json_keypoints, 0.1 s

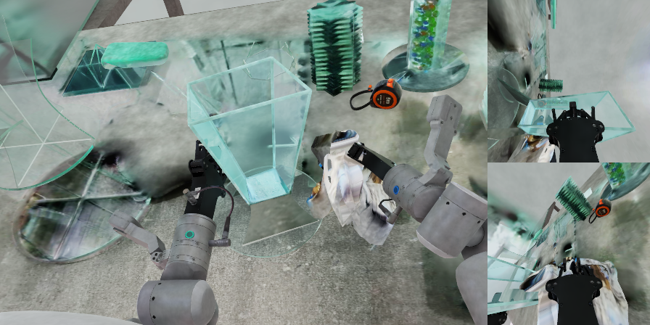R 559 -194 134, 83 48 -29, 15 -70 -70, 26. L 462 33 225, 100 2 5, -6 14 99, 0. Camera 0 -204 704, 65 27 -71, 18 -96 -20
{"right": {"points": [459.8, -251.3, 169.7, 555.5, -177.9, 150.3, 562.6, -209.8, 118.4]}, "left": {"points": [342.0, 30.1, 218.8, 461.3, 34.1, 235.0, 462.4, 31.4, 215.2]}}

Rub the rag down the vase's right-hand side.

{"right": {"points": [443.5, -254.7, 178.3, 543.4, -202.5, 135.9, 546.2, -219.7, 126.1]}, "left": {"points": [342.2, 30.4, 218.5, 461.4, 34.3, 234.9, 462.5, 31.6, 215.2]}}
